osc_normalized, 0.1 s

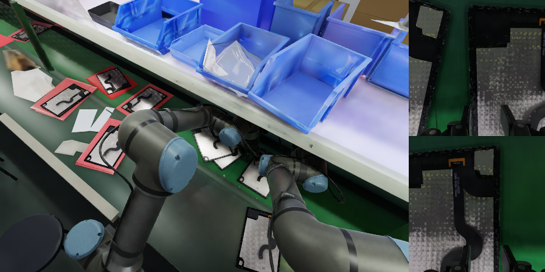R 673 -68 25, 0 24 -97, -1 -97 -24, 36. L 672 65 21, -1 -23 -97, 0 -97 23, 35. Camera 51 -115 975, 50 37 -78, 59 -80 0

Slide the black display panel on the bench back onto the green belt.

[-0.014, -0.010, 0.015, 0.000, -0.005, 0.012, 0.19, -0.019, -0.009, 0.013, 0.000, 0.000, 0.000, 0.19]
